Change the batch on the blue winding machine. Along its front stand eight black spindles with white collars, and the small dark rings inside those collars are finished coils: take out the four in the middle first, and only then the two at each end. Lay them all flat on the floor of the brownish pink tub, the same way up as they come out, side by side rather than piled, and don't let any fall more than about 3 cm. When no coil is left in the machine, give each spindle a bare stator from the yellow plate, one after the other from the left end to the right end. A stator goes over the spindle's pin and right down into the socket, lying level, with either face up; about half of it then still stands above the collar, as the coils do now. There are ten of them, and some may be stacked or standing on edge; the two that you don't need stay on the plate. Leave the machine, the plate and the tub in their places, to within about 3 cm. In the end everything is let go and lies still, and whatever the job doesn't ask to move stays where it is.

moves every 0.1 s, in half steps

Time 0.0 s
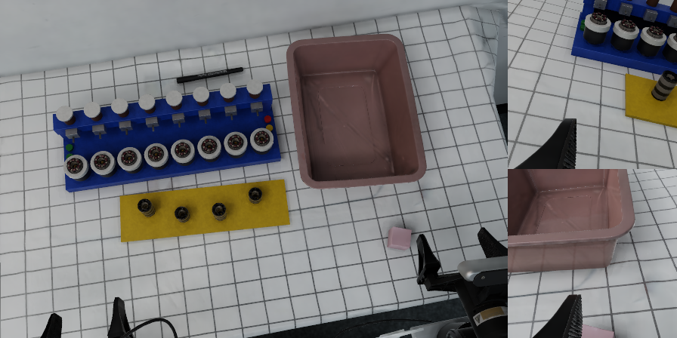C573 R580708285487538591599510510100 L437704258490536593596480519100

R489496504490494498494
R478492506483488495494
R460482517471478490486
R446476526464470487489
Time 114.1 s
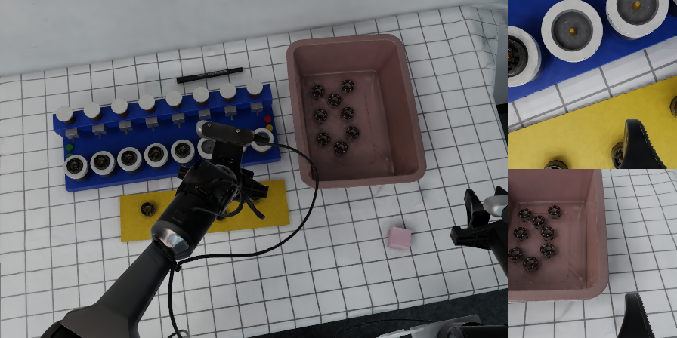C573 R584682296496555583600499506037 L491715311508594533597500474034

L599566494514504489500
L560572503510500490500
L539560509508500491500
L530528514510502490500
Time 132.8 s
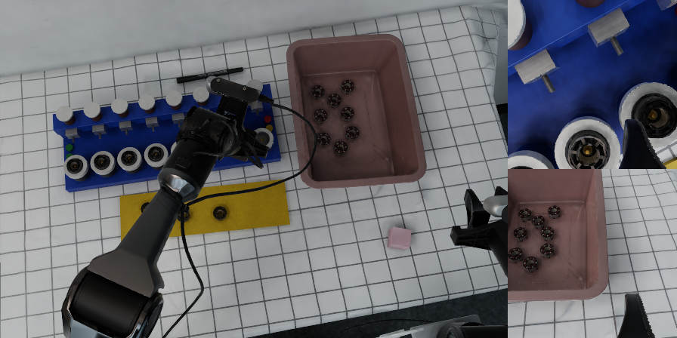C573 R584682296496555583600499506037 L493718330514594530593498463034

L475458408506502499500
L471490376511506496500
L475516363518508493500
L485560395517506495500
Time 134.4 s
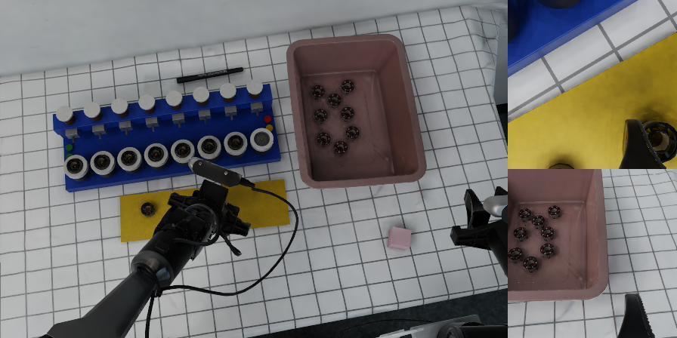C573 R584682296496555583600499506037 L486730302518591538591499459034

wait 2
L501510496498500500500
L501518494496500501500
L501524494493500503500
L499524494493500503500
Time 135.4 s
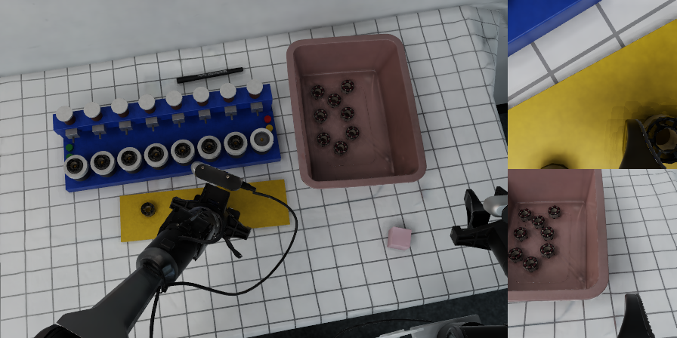C573 R584682296496555583600499506037 L486735301517592534591499459034

hold
hold
L500500500498500500479
L500500500498500500479
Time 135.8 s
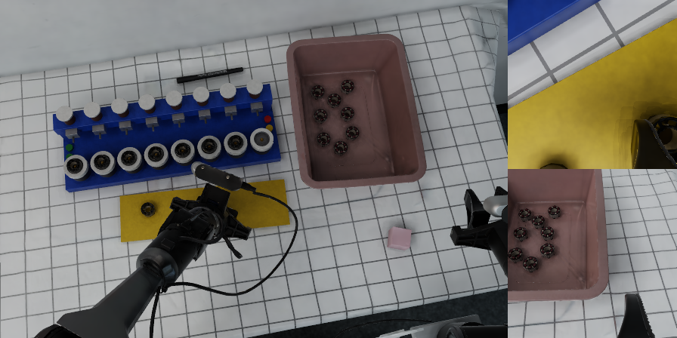C573 R584682296496555583600499506037 L486735301517592534591499459025

L500500500500500502490
L500500500500500502490
L500500500500500500490
L500482500
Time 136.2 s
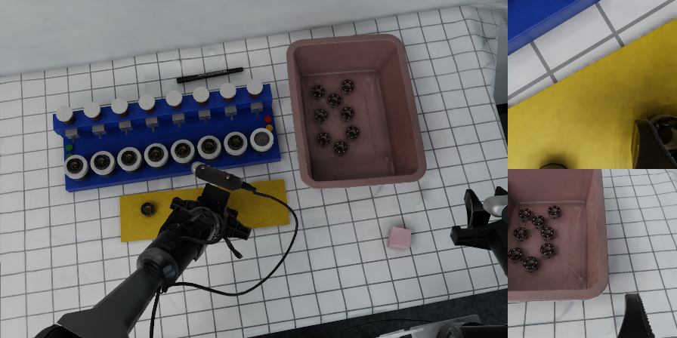C573 R584682296496555583600499506037 L486735300517592534591499459024

L500464500
L501420504
L504376509
L529378548
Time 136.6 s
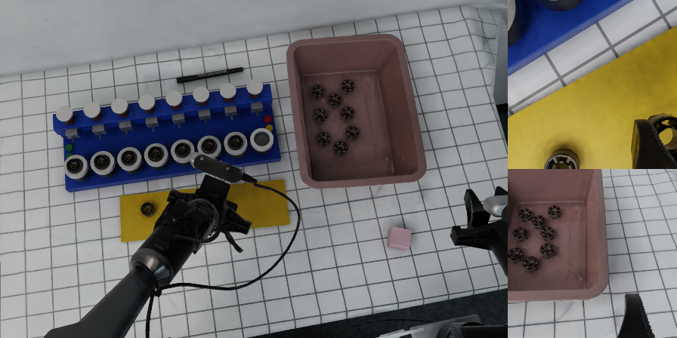C573 R584682296496555583600499506037 L487723302516593534591499459024

L551398583500502498490
L570438611498504500490
L577472621496506499490
L574494614496506499490
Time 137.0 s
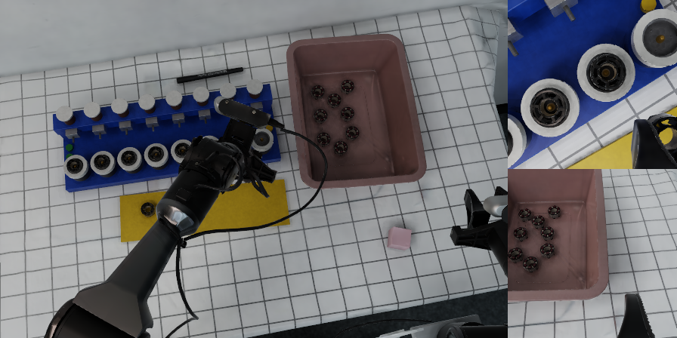C573 R584682296496555583600499506037 L498714323517592534590499457024

L568504605496506499490
L544514566
L523524529
L509516506
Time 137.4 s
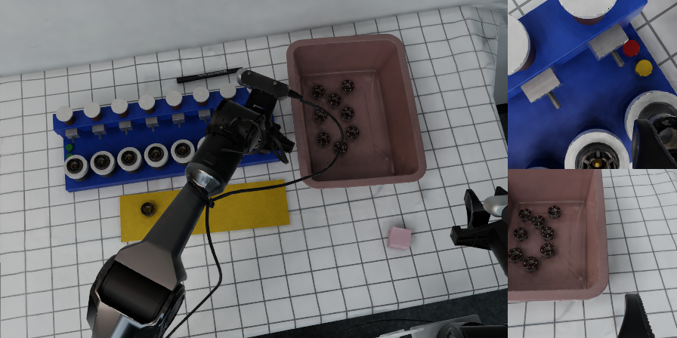C573 R584682296496555583600499506037 L505718333517593532590499456024

L506502501
L506490501
L507488503
L507488503
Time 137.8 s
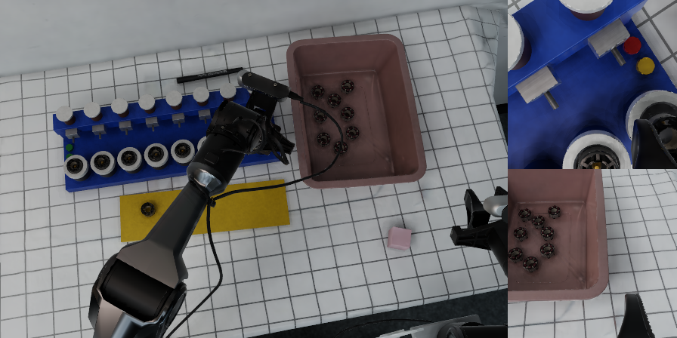C573 R584682296496555583600499506037 L505719333517593532590499456024

L506488503
L504492501
L502494500
L500494500
L500496500
L500496502
L500496500
hold
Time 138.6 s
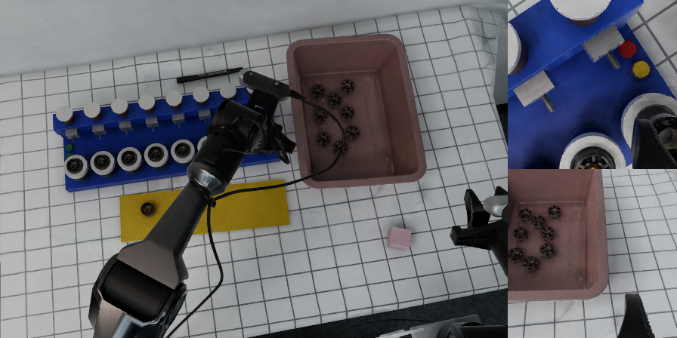C573 R584682296496555583600499506037 L506718333518593532589498455024

hold
hold
hold
hold
L500510500
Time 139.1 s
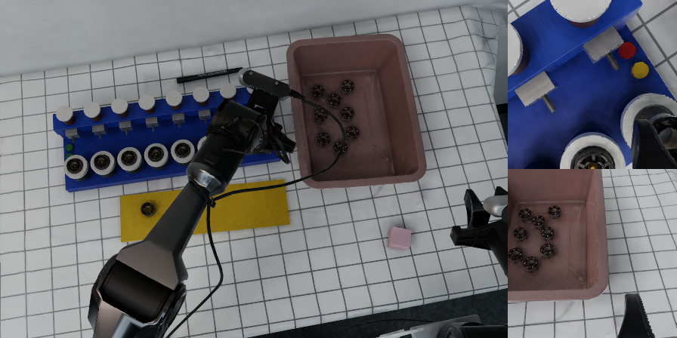C573 R584682296496555583600499506037 L506718334518593532589498455024

L500518500498500502490
L498522500
L498526498495500503490
L498530498493500505490
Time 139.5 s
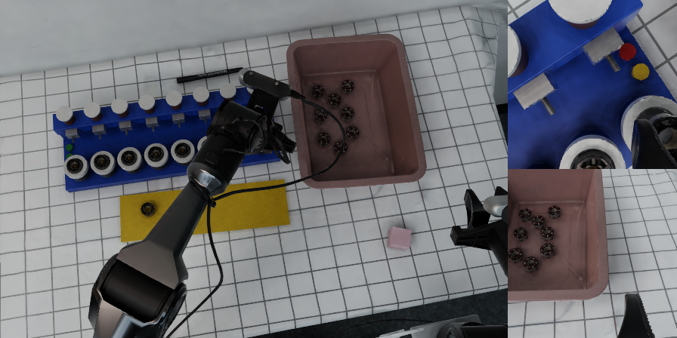C573 R584682296496555583600499506037 L506719334518593532589498455024

L498530498493500505490
L498524500495500503490
L498516500
L498512500
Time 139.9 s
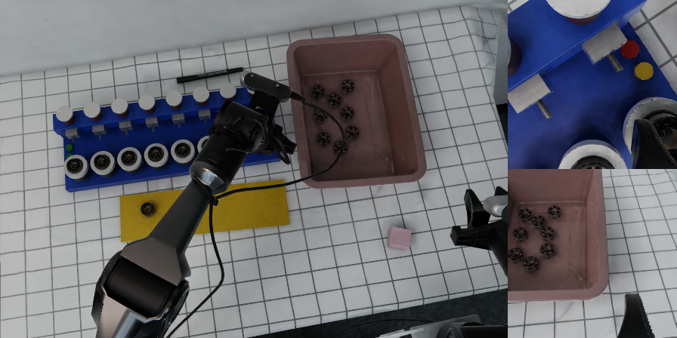C573 R584682296496555583600499506037 L506721334517593531589498455024

L498510500
L498510498
L498510498
L496510497
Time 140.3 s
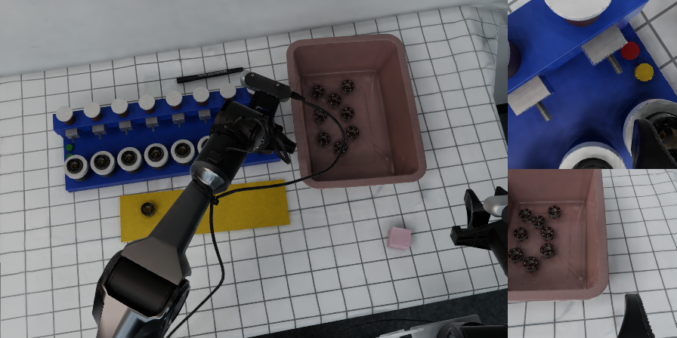C573 R584682296496555583600499506037 L506721334517593531589498455024

L498508498
L498508498
L498506498
L498506498
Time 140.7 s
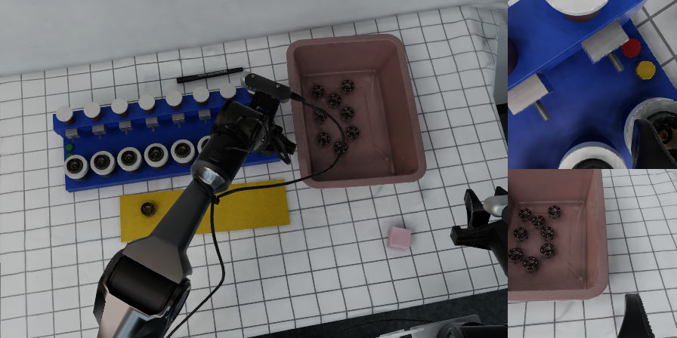C573 R584682296496555583600499506037 L506723334517594530589498455024

hold
hold
hold
L498498500500500500514
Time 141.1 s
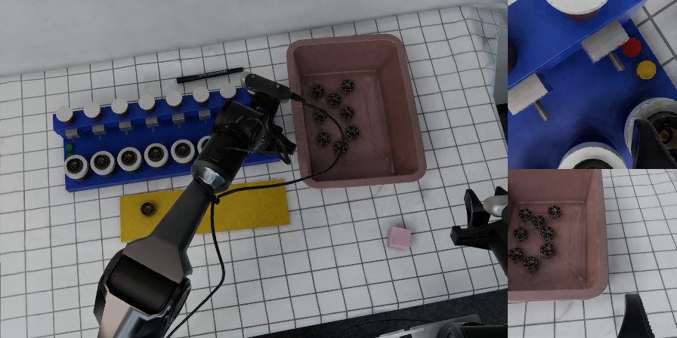C573 R584682296496555583600499506037 L506723334517594530589498455026

L500498500500500500514
L497486493500500500509
L494472489
L491456484
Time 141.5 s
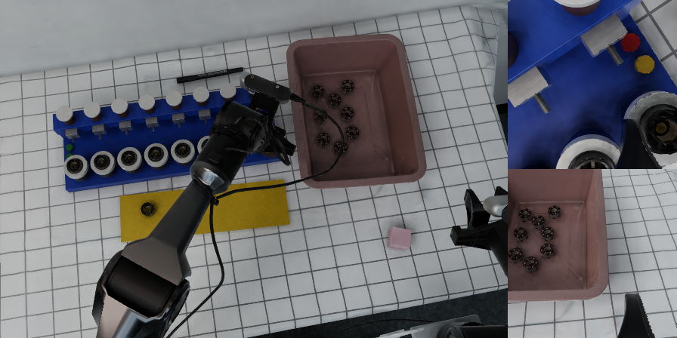C573 R584682296496555583600499506037 L506722333517594529589498455037

L489444482
L476430465
L461422450502496500500
L426412449507490497500
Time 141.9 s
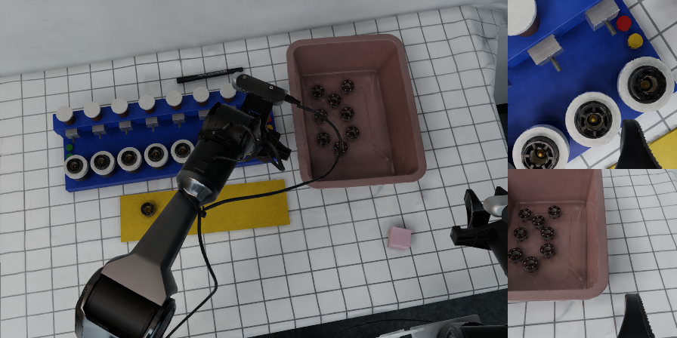C573 R584682296496555583600499506037 L503712328517594530589498455037

L398406460513484494500
L377408462520478494500
L371412463522476492500
L375420452524478492500
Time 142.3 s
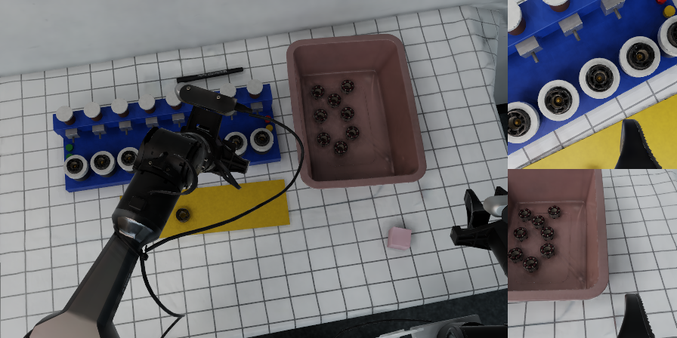C573 R584682296496555583600499506037 L483695317516591539594499465037

L377428442526478493500
L381438428528478493500
L385444421527476495500
L391456410527476495500
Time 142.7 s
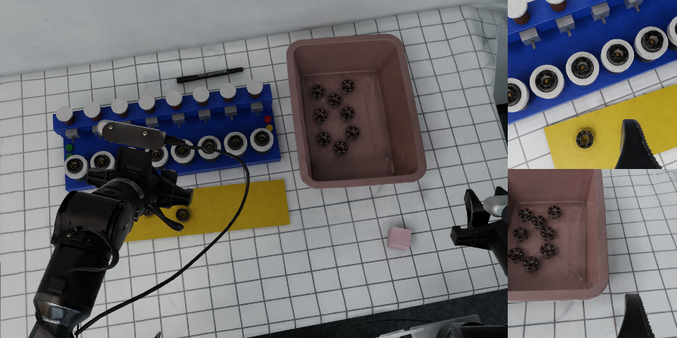C573 R584682296496555583600499506037 L463685303512585552597500477037

L396466403529476495500
L404482396531474498500
L411492391533474498500
L424504398533474500500
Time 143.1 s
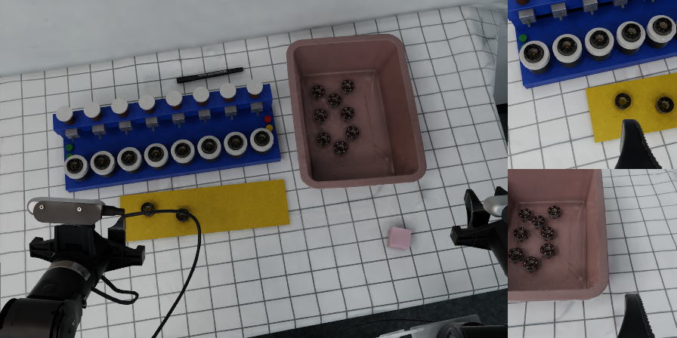C573 R584682296496555583600499506037 L447683284505575566600501491037

L435512406530476502500
L454510434524482501500
L467508459518486501500
L483498484514492501500
